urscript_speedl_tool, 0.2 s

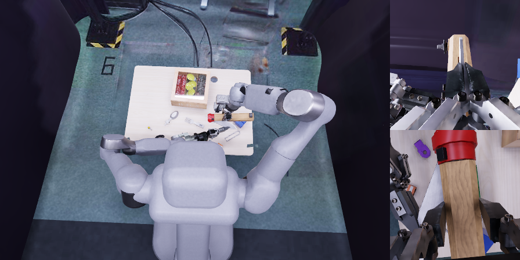R 160 1187 456, -13 99 3, 2 -2 100, 40. L 188 1200 396, 94 -12 31, 12 99 4, 4. Camera 1374, 0 95 30, 100 0 0

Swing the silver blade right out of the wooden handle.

speedl(in_tool([-0.031, 0.016, -0.009, 0.07, 0.00, -0.27]), a=5) # right
rq_move(255) # right
speedl(in_tool([0.058, -0.003, -0.031, 0.00, 0.17, -0.03]), a=5) # left
rq_move(255) # left
